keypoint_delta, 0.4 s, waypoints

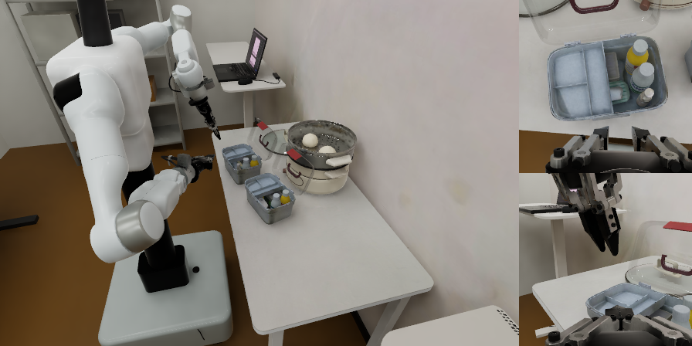R -191 645 997, 32 22 92, 94 0 -33, 0. L -176 595 1070, 31 95 9, 29 0 -96, 27. Camera 822, 0 59 80, 100 0 0

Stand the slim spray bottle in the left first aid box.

R501493500500494501500494501 L500498501500501503502500495
